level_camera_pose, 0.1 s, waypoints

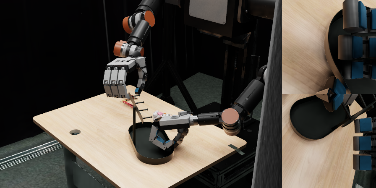R -40 731 1568, 14 96 -24, 80 3 60, 32, tips -101 -64 137, -101 -113 137, -71 -124 130, -44 -137 125. L 112 909 1435, 4 96 -28, -95 -5 -32, 0, tips -98 76 129, -82 88 114, -48 87 89, -24 102 78. Camera 917, 0 42 91, 100 0 0
R490683642514596476580503560032t500500500i500500500m500500500r500500500 L528727609504596472405495468000t500500500i500500500m500500500r500500500

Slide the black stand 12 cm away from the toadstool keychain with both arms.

R489683642513596476580504559032 L528727608504596472406495467000t498500500i500501501m500500501
